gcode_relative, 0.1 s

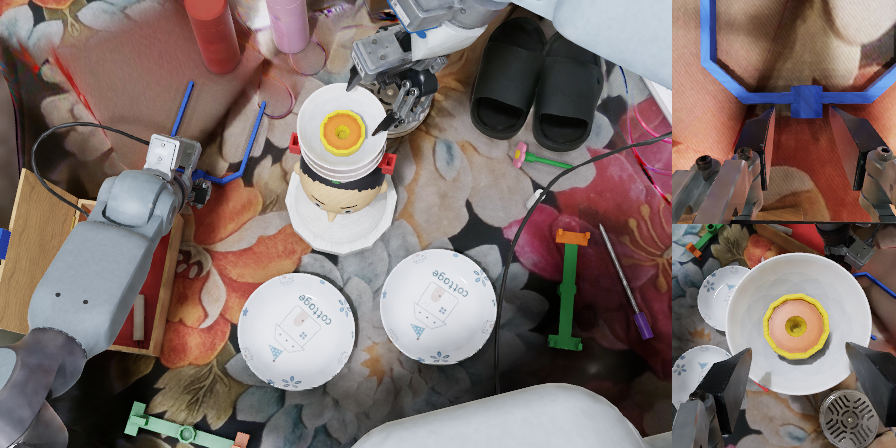R 462 -54 416, -13 49 -86, 97 25 -1, 63. L 542 198 19, 33 -19 -92, -50 -87 0, 36. Camera 118 64 1436, 21 -5 -98, -24 -97 0

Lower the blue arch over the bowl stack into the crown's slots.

T1 G91 G1 X0.0 Y0.0 Z0.0 A0.0 B0.0 C0.0 S63.4
T2 G91 G1 X0.0 Y0.0 Z0.0 A0.0 B0.0 C0.0 S30.6
